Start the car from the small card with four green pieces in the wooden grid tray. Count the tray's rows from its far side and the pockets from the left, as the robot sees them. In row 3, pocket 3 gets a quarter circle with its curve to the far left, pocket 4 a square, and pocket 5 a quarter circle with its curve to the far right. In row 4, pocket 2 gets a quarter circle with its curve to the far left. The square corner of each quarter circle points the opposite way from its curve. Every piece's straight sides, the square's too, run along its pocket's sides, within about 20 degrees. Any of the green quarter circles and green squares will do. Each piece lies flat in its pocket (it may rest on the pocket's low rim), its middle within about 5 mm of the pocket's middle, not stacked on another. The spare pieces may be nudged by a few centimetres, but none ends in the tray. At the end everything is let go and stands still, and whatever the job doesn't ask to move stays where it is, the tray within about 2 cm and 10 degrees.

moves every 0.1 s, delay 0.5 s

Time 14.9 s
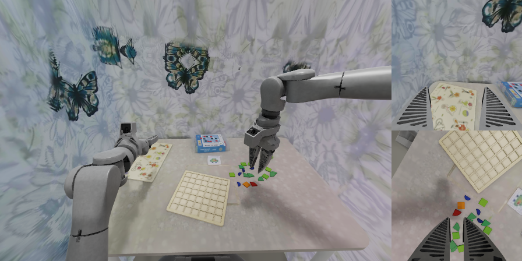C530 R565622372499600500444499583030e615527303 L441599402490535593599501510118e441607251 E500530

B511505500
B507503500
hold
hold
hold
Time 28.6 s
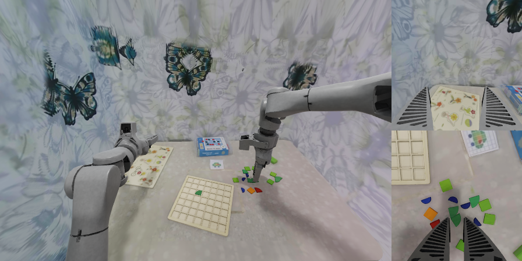C530 R568640385500600501532499595031e604531318 L439597408490534593599501510118e440604257 E500530

hold
R500500501501501500470
R501502501501503500470
R503503498500504500489
R504504498500504499500
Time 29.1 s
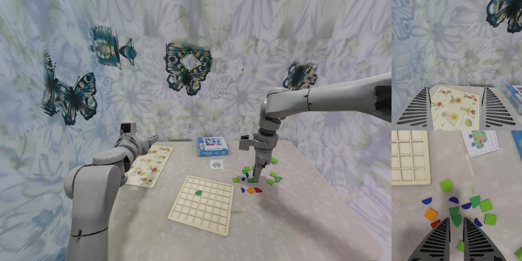C530 R568640384500600501532500595031e604531318 L439597408490534593599501510118e440604257 E500530

R504503500
R503503500
R501503500
R501503500
R500503500
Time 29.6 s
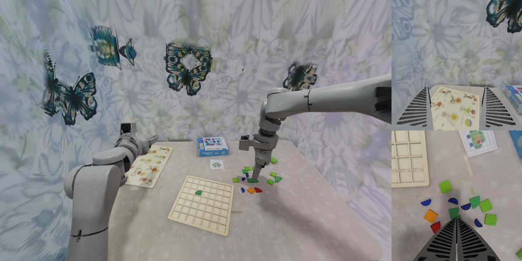C530 R568641384499600502535499594000e604531317 L439597408490534593599501510118e440604257 E500530

R500502500
R500502501
R500502501
hold
hold
